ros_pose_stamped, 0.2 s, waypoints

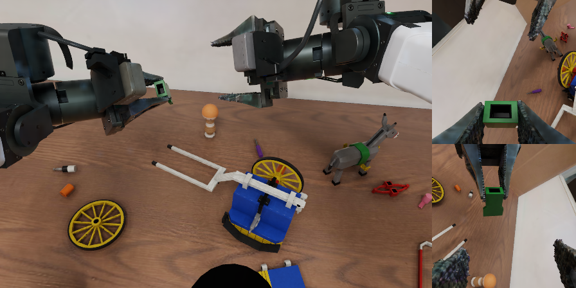R 369 18 331, 18 92 -34, 59 18 79, 74. L 349 124 297, 57 -80 -19, -69 -35 -63, 26. Camera -25 2 567, 70 4 -71, 9 -100 3
right_pose: {position: {x: 0.3686, y: 0.0177, z: 0.3311}, orientation: {x: -0.307, y: -0.760, z: -0.563, w: 0.108}}
right_gripper: {position: 0.0736}
left_pose: {position: {x: 0.3489, y: 0.1239, z: 0.2967}, orientation: {x: 0.525, y: -0.566, z: 0.631, w: 0.078}}
left_gripper: {position: 0.0259}

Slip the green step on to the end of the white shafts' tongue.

right_pose: {position: {x: 0.3676, y: 0.0177, z: 0.3307}, orientation: {x: -0.302, y: -0.762, z: -0.563, w: 0.104}}
right_gripper: {position: 0.0741}
left_pose: {position: {x: 0.3521, y: 0.0881, z: 0.3287}, orientation: {x: 0.380, y: -0.633, z: 0.670, w: 0.069}}
left_gripper: {position: 0.0102}
